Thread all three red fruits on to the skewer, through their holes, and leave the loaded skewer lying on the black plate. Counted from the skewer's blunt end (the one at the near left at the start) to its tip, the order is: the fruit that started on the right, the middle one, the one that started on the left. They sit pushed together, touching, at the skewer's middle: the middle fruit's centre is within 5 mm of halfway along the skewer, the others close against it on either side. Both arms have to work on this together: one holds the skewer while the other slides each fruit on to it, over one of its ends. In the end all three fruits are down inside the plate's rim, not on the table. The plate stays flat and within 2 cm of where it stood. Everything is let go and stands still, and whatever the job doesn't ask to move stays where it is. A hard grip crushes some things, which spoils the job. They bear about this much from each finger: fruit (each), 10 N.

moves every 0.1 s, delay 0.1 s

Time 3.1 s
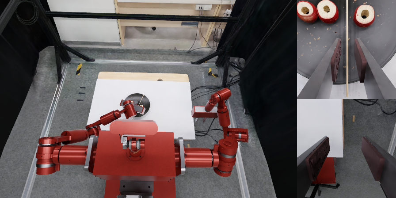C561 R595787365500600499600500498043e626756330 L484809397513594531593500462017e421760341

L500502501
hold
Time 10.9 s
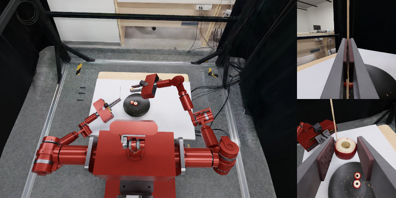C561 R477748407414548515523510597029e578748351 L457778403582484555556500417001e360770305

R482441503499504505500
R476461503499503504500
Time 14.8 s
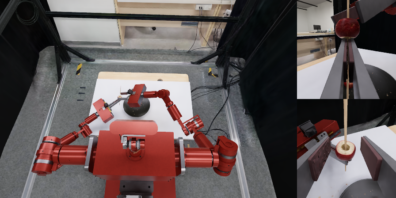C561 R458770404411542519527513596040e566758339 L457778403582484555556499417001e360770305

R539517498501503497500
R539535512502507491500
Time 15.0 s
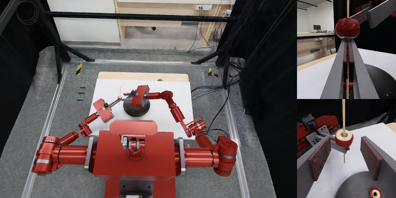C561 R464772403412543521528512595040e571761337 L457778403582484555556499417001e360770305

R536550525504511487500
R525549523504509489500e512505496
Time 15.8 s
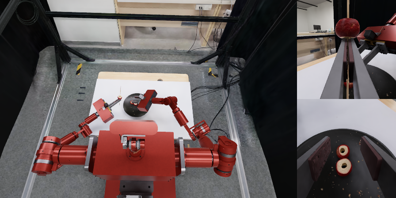C561 R479799414426557536544501590040e577765333 L457778403582484555556499417001e360770305

hold
R502505498
R504510496
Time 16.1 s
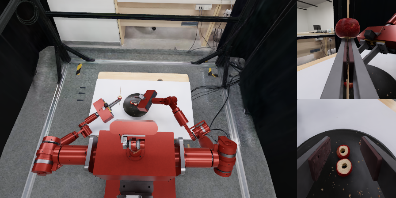C561 R478799414426557536544500590040e577765333 L457778403582484555556499417001e360770305

R506518495
R507524495
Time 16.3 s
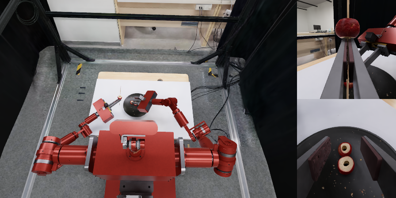C561 R479802412426556536544500590040e577766332 L457778403582484555556499417001e360770305

R504521497
R501515499
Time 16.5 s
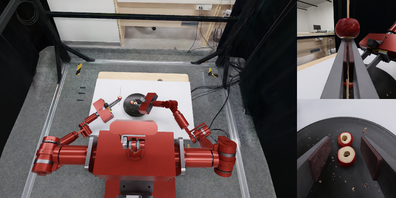C561 R480807411426557536544500590040e578767330 L457778403582484555556499417001e360770305

R500507500
hold
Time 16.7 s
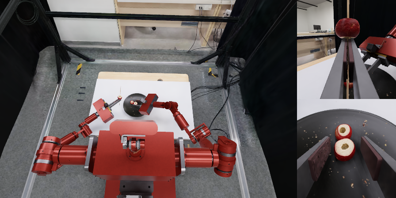C561 R481810412426557536544500590040e578768329 L457778403582484555556499417001e360770305

hold
hold
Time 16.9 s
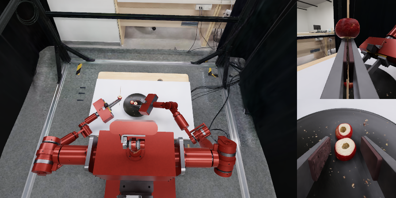C561 R481810412426557536544501590040e578768329 L457778403582484555556499417001e360770305

hold
R500500500500500500495
R500500500500500500495
R500500500500500500495
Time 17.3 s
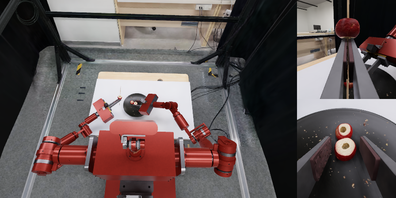C561 R481810412426557536544501590037e578768329 L457778403582484555556499417001e360770305

R500500500500500500495
R500500500500500500495
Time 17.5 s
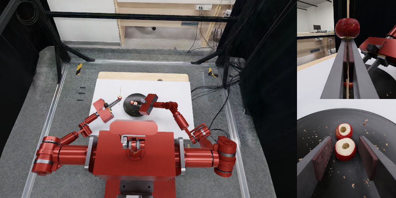C561 R481810412426557536544501590034e578768329 L457778403582484555556499417001e360770305

R500500500500500500495
R500500500500500500495
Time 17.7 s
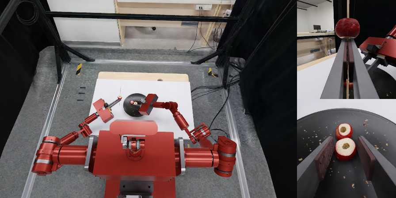C561 R481810412426557536544501590030e578768329 L457778403582484555556499417001e360770305

hold
hold
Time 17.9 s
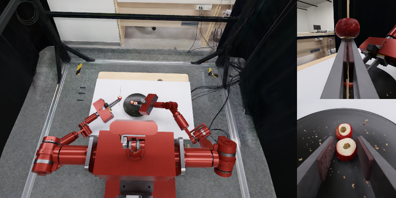C561 R481810412426557536544501590029e578768329 L457778403582484555556499417001e360770305

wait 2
R500492500
R499484499
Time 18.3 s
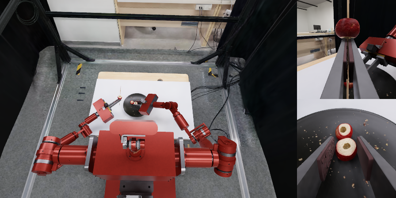C561 R481809411426557536544501590029e578768329 L457778403582484555556499417001e360770305

R498467499
R496452499500498501500
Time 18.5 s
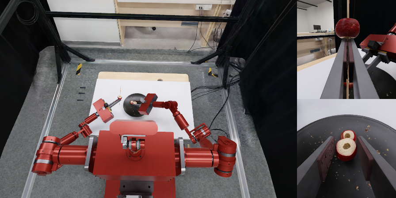C561 R480805410426557535544501590029e578767330 L457778403582484555556499417001e360770305

R494441500499496502500
R493433500498496503500
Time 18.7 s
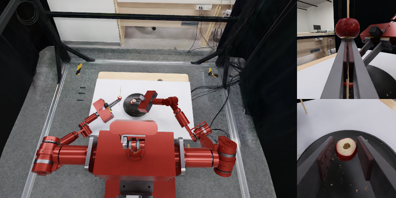C561 R479793410424556533542502591029e579765334 L457778403582484555556499417001e360770305

R492430500498496503500
R491430498498495503500
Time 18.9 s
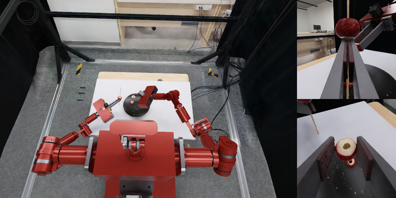C561 R478779410422556530539505592029e578760339 L457778403582484555556499417001e360770305

R491430498498495503500
R491430498498495503500
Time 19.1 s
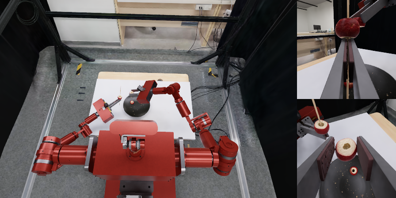C561 R476764410420554526536508593029e577754346 L457778403582484555556499417001e360770305

R491429499499495503500
R491430499499495504500
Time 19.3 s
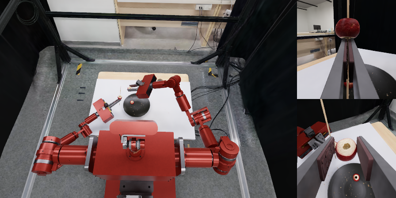C561 R474748409418553522532510594029e574746352 L457778403582484555556499417001e360770305

R484448499499496503500
R476465500499497501500e467474504
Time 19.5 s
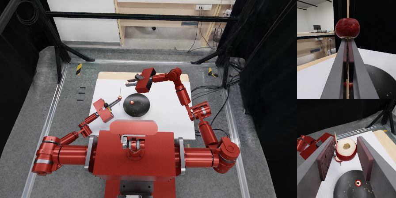C561 R471734409416550519528511595029e571738356 L457778403582484555556499417001e360770305

R478487498e471489496
R482503495
